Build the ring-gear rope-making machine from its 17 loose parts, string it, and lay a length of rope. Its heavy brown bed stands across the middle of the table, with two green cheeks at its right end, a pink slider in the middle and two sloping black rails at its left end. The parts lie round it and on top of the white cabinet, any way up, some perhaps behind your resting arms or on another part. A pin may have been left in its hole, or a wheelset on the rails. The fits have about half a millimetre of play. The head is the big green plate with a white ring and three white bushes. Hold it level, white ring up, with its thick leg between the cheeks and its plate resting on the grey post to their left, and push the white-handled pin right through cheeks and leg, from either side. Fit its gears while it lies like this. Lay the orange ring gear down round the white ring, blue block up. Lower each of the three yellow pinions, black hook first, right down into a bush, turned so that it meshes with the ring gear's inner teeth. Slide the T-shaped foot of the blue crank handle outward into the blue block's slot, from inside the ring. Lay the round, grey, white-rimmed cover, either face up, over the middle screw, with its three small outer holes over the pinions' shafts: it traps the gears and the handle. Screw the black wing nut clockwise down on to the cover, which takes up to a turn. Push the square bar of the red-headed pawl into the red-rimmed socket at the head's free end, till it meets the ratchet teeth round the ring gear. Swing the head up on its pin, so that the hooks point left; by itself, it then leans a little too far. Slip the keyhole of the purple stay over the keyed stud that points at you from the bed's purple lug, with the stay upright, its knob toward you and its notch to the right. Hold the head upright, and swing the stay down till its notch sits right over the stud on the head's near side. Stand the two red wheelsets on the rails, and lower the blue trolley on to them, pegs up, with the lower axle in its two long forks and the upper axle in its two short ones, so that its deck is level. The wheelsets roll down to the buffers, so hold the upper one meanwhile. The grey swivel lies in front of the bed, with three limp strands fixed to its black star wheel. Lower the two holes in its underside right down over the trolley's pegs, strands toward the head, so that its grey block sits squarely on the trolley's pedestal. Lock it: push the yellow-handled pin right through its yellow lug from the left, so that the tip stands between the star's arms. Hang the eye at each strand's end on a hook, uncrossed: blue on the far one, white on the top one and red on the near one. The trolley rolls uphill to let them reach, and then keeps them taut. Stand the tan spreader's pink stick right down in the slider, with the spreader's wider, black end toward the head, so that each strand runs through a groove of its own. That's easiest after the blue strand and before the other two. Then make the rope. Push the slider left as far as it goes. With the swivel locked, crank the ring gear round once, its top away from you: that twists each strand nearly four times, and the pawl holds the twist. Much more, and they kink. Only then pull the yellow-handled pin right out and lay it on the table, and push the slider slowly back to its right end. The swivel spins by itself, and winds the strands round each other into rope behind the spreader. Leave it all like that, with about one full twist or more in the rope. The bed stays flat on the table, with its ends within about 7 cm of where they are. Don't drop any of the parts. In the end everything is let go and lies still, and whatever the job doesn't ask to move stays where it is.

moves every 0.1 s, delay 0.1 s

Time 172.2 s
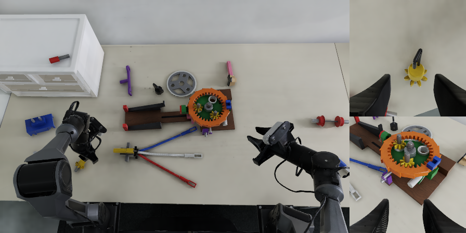C569 R553705315442558557571502571034 L405736304475595479573505432043

L501502493498500497500
L502501496
L503500498
L503500498
L503500498
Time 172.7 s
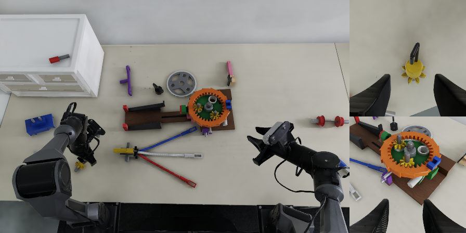C569 R553705315442558557571502571034 L405737302476594478573503432043

L503500499
L503500499
L502500499
hold
hold
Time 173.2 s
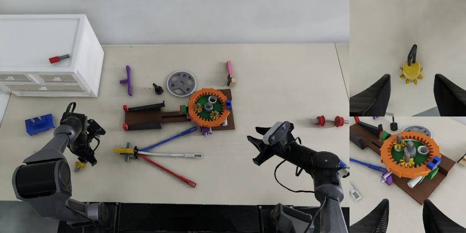C569 R553705315442558557571502571034 L405737302477595478573502432043

hold
L498508497498499502500
L496514496497498503500
L495517495496497503500
L495513498498498503500
L495512499
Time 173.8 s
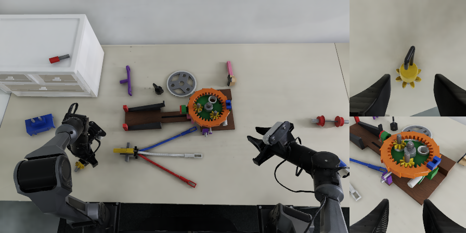C569 R553705315442558557571502571034 L405740300477594474575500434043

L496511499
L496512499
L495512499
L496510500
L496509499
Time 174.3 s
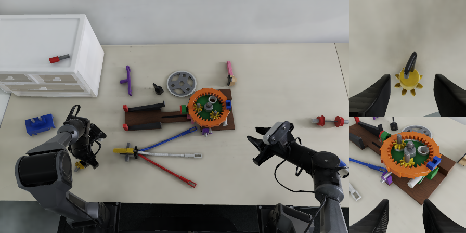C569 R553705315442558557571502571034 L404743300476594474575501434043

L496510499
L496508499
L497506500
L498504500
L498503500
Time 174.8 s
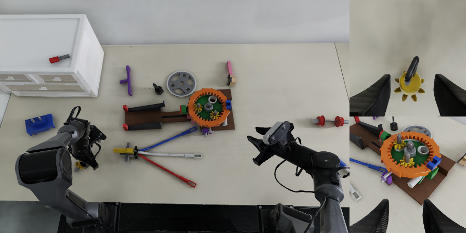C569 R553705315442558557571502571034 L403745299476594474575501434043

L498503500
L498503500
L498503500
L499502500
hold
hold
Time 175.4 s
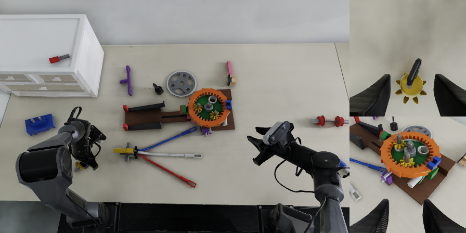C569 R553705315442558557571502571034 L403746299475593474575502434043

L500500500499500500460
L500500500499500500460
L500500500499500500472
L500499500500500500479
L500499501500500500479
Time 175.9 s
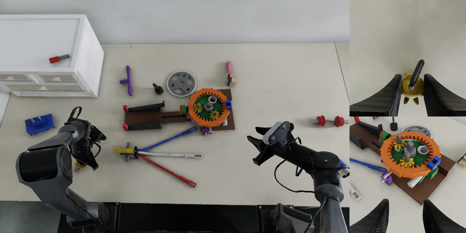C569 R553705315442558557571502571034 L403746299475593474575501434022

L500499501500500500479
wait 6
R499492508496504505494 L500488500
R498485516492508511494 L500476500
R496479523489511515500 L507471509504495499490
R495477526488512517500 L516473518508489497490
R494477526487512518500 L524480526511484495490
R494477526487512518500 L529485530513481494490
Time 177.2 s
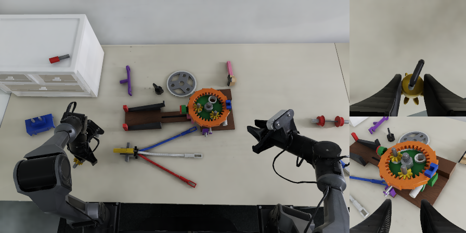C569 R552701322439556556576522561028 L405738302478594476579503439022

R492476526487511518500 L532487531514480493490
R491476525487511518500 L533487532514480492490
R489477524487510518500 L533486532513480491490
R489478523486510518500 L534485532512480491490
R492484517491506513500 L525489522509486493490
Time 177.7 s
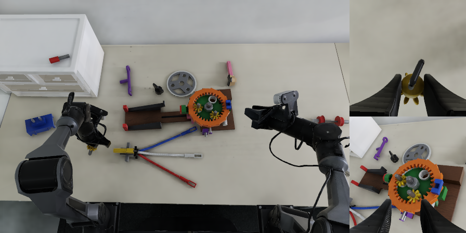C569 R549693332435552556576551541028 L416734315492599488593503463022

R491484516491506513500 L525488522508486493490
R489482517490506514500 L528486524509485491490
R490484513492505512500 L524487521508487493490
R489483514491505512500 L527486521507487491490
R488482515490505513500 L530483524508486490490
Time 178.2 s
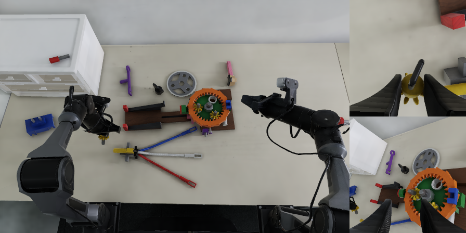C569 R546688338432548555568569525028 L426730323502600497598497481022

R490484514491504511500 L526485521507488491490
R489484514490504513500 L529485520506487490490
R486483515489504514500 L532483521506486489490
R487484512491503512500 L527485518505488490490
R487483512491504512500 L530485518504487489490
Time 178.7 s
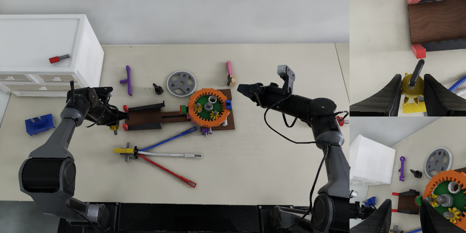C569 R542684344428545554557582509028 L437724331514599506599486498022

R485482513489504513500 L533484519503486487490
R488485511491503511500 L528487516502488489490
R492489506495502507500 L531485516502488487490
R496493502499500503500 L535484517501486486490
R497494500 L529486514501489488490
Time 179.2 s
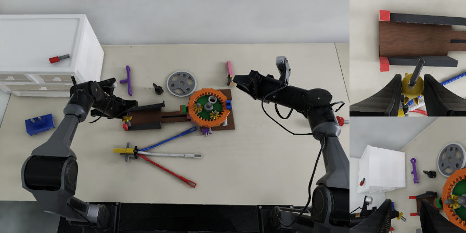C569 R538680349426542553546589495028 L447719337527596512595471514022

R497494500 L532485514500488487490
R497494500 L535483514499487486490
R498494500 L528486512499489488490
R499496500 L531484512498489487490
R499498500 L535483513497488485490
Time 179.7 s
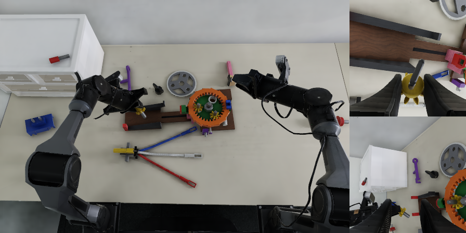C569 R538679349425541553546589496028 L459714342540590515586457529022

L528486510498490488490
L531485510497489486490
L534483511496488485490
L540481512494487482490
L542479512492486481490
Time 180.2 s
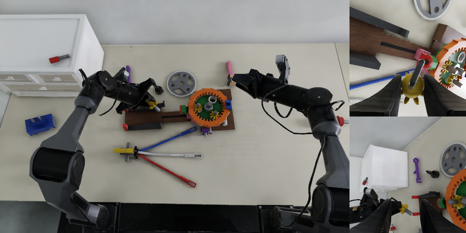C569 R538679349425541552546589496028 L471709346553583516572446544022

L542480511491486481490
L541480510490486481490
L540481509489487481490
L539481509489488481490
L538481509488488482490
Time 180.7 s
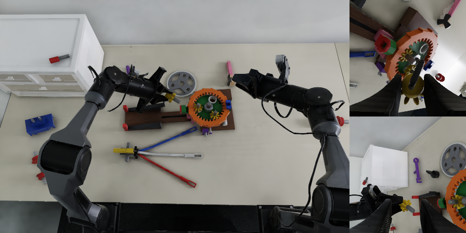C569 R538679349425540552546589496028 L487703349568571515548440564022

L537481509487488482490
L536480508486488482490
L536480508486489482490
L535480508486489483490
L534480508486489483490
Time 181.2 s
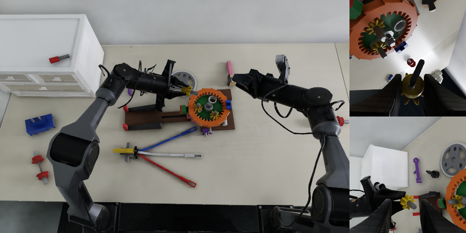C569 R538679349425540552546589496028 L501698351581557513525446581022

L532480507485490483490
L531480508485490483490
L521485507489493488490
L519485506490493489490
L518485505491494490490
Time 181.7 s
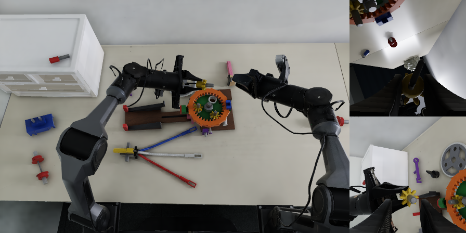C569 R538679349425540552546589496028 L512693353589544513506461592022

L518485504491494490490
L514487504493495492490
L511489504494496493490
L510490505495496494490
L510489504495496494490
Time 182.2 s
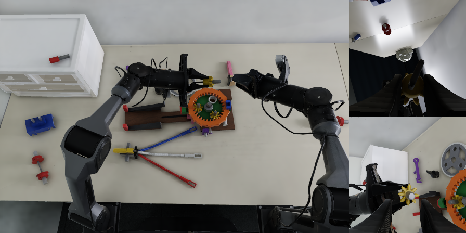C569 R538679349425540552546589496028 L517691354592537512499471596022

L511489504495496494490
L511489504494496494490
L511489504494496494490
L508491503496497495490
L505492503498497496490
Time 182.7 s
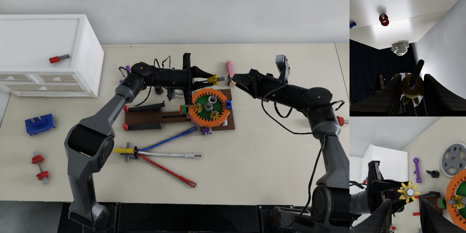C569 R538679349425540552546589496028 L521689354594532512495479598022

L503493503500498497490
L502493503
L502494503
L502494502
L501495502
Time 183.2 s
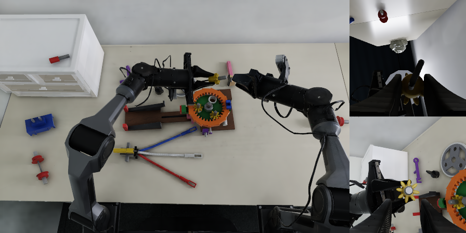C569 R538679349425540552546589496028 L522688355594531513493481598022

L501496501
L500497500
L500498500
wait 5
R493504505
R488507509500500501500
